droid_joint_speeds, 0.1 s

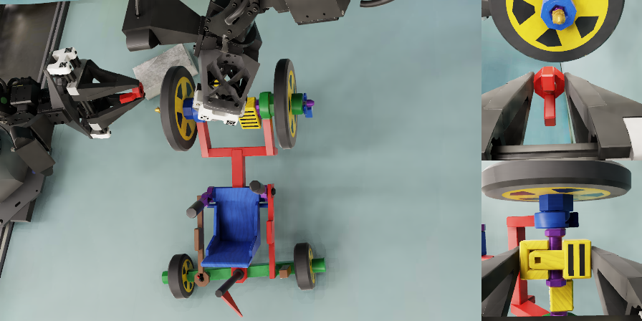R joints -10 7 10 14 45 -20, 53 13 173, -7 49 -87, 100 3 -7, 50. L joints 28 -2 78 23 -74 69, 83 155 147, 14 -99 -8, -27 4 -96, 21. Camera -244 -205 707, 34 29 -89, 10 -96 -27

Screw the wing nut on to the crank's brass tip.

[-0.01, -0.01, 0.01, -0.02, -0.01, -0.01, 0.42, -0.16, 0.16, 0.05, -0.07, -0.29, -0.14, 0.86]
